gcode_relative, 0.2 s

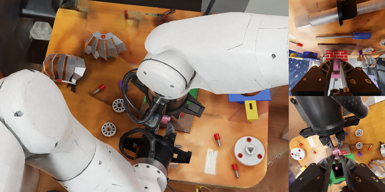R 400 -37 133, 4 -1 -100, 50 87 1, 21. L 392 -33 62, 81 -22 -54, 26 96 0, 13. Camera 95 19 924, 39 -1 -92, -2 -100 0

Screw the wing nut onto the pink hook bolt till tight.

T1 G91 G1 X0.0 Y0.0 Z0.0 A0.0 B0.0 C0.0 S0.0
T2 G91 G1 X0.7 Y0.6 Z3.4 A0.4 B0.2 C-0.1 S0.0
